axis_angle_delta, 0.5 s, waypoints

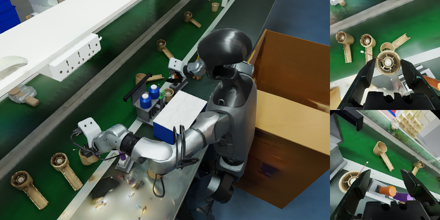R 329 -199 111, 86 -4 -51, 22 -87 44, 68. L 361 308 127, 63 -10 -77, -31 -94 -13, 56. Camera -78 568 801, 33 -59 -74, -87 -48 0

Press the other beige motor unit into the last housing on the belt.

right position: -6.3 1.2 0.0; rotation: 0.02 -0.57 0.82 17.8; gripper: 6.7
left position: 0.0 0.0 0.1; rotation: -0.86 -0.04 0.50 0.4; gripper: 1.5
